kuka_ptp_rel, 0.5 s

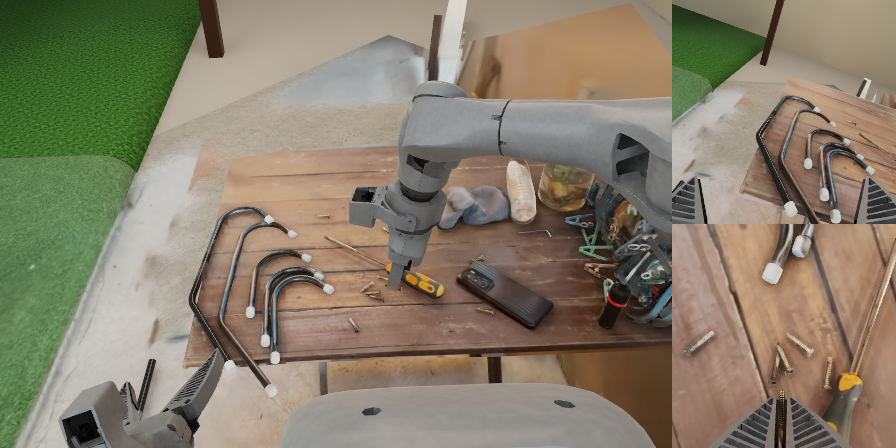R joints 22 -23 -103 -79 51 -64 36, 592 -56 50, 14 9 -99, 95 -29 11, 4. L joints 141 -18 -9 -166 -16 31 -10, 350 264 148, 92 2 -39, 15 -94 30, 119. Camera -75 39 769, 76 0 -65, -2 -100 -3

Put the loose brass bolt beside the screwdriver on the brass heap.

R: PTP_REL {A1 -1.23, A2 3.36, A3 0.40, A4 3.33, A5 2.92, A6 0.50, A7 -4.67}
R: GRIP(0.6)
L: GRIP(119.0)
